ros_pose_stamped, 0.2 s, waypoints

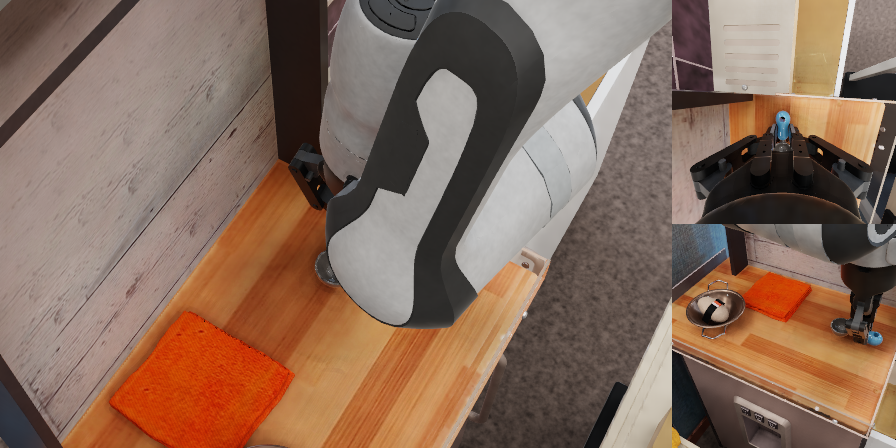R 429 -91 28, 14 -5 -99, -99 -9 -13, 19. Camera 198 302 782, 28 -44 -85, -84 -54 0
pose: {position: {x: 0.4294, y: -0.0913, z: 0.0282}, orientation: {x: -0.736, y: 0.673, z: -0.069, w: 0.028}}
gripper: {position: 0.0190}

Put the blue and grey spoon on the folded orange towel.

pose: {position: {x: 0.4289, y: -0.0935, z: 0.0275}, orientation: {x: -0.736, y: 0.673, z: -0.070, w: 0.027}}
gripper: {position: 0.0000}
